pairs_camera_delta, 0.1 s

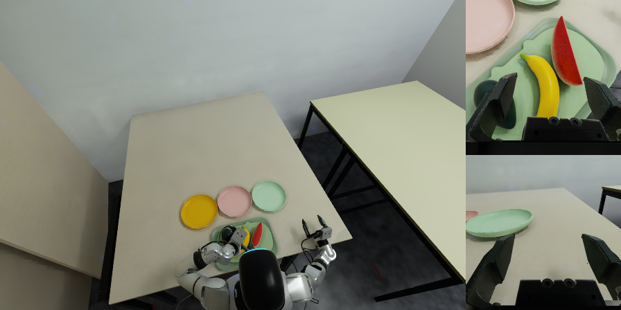R 397 326 1054, -27 -80 54, 96 -18 21, 82. L 50 386 961, 48 -6 87, 79 45 -41, 82. Camera 1091, -3 -65 -76

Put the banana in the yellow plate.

R: position x=+0 y=+0 z=+0 | L: position x=-1 y=+9 z=+6 rotation rx=-1.2 ry=-1.1 rz=-0.7 grip=-20
